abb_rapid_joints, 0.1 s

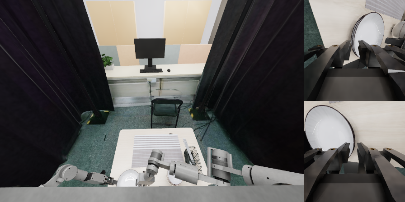R joints 128 -111 -143 -52 26 71 70, 252 75 81, 0 22 -98, 1 -98 -22, 18. L joints 105 94 -81 -92 -35 63 -12, 261 276 79, 0 -55 -84, 0 -84 55, 19. Torso joints 59. Base. Camera 106 -1 1003, 74 0 -67, -1 -100 -1
T_ROB_R: MoveAbsJ [128.4,-110.9,-142.8,-51.7,26.1,71.1,70.1], vmax, fine, tool0;
T_ROB_R: g_MoveTo 18.5;
T_ROB_L: MoveAbsJ [105.1,94.2,-80.9,-91.9,-35.2,63.0,-12.3], vmax, fine, tool0;
T_ROB_L: g_MoveTo 18.5;
Set_torso [59.0];
Set_base [0.0,0.0,0.0];

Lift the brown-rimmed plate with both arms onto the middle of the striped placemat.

T_ROB_R: MoveAbsJ [128.6,-110.9,-143.0,-51.4,26.3,70.7,70.1], vmax, fine, tool0;
T_ROB_R: g_MoveTo 18.0;
T_ROB_L: MoveAbsJ [105.1,94.2,-80.9,-91.4,-35.2,62.7,-12.3], vmax, fine, tool0;
T_ROB_L: g_MoveTo 18.8;
Set_base [0.0,-0.1,0.0];
